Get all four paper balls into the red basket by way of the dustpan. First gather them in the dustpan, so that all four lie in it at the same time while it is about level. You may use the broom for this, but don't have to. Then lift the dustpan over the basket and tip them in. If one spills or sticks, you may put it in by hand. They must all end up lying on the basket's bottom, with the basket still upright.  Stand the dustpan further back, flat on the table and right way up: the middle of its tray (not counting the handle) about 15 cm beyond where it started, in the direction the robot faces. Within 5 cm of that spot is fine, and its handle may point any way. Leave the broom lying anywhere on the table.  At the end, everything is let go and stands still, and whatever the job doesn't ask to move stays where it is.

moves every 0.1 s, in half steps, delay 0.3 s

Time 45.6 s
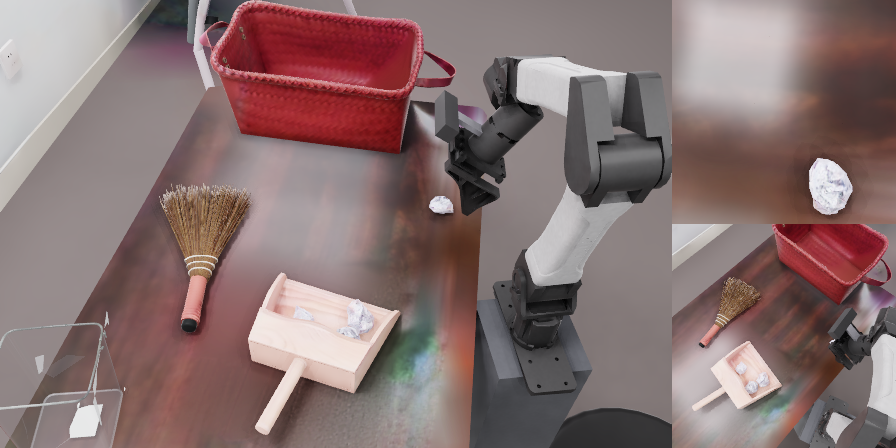C547 R552692443449586500509505599058

R521494532503512497500
R516494527501510496500
R513492525503506497500
R511488525505504497500
R509488524504504499500
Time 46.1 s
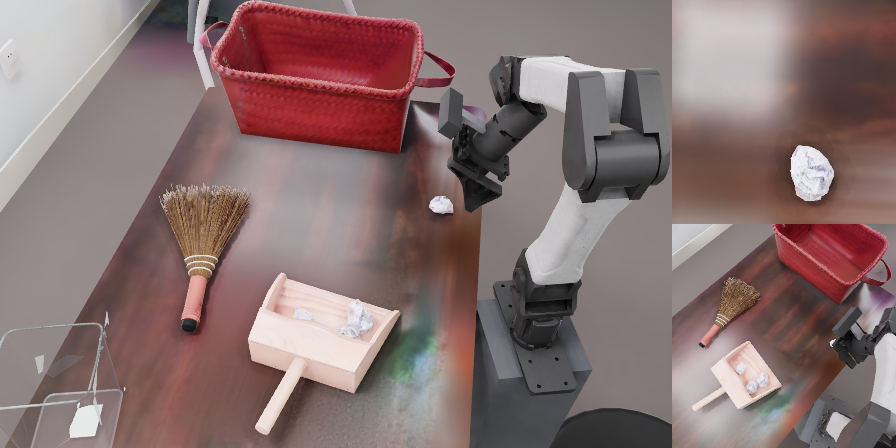C547 R554693445450587503515505599058

R509488524504504499500
R509488524504504499500
R507492517
R503496509
R503500505
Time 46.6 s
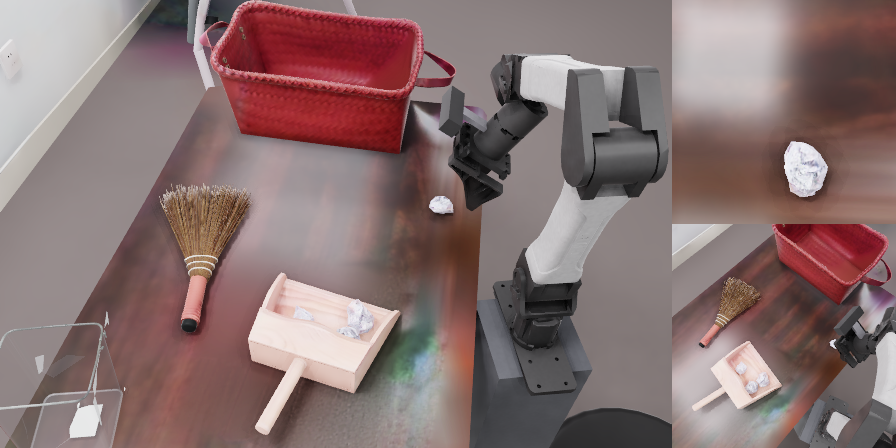C547 R554692447450587504516504599058

hold
hold
hold
hold
R479512508500500500515
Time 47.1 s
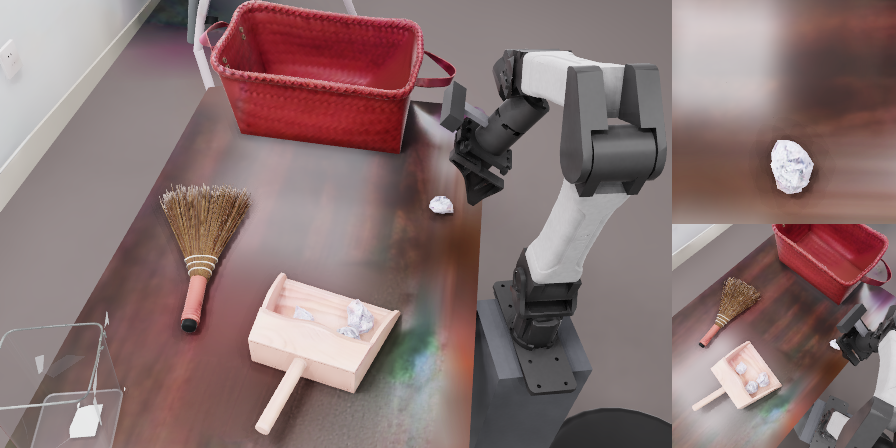C547 R555692449451587506517503598058

R458526513500500500515
R460526506498500499506
R464534488492500499500
R471540486492502499500
R472548482490502499500
R478550472486502497500
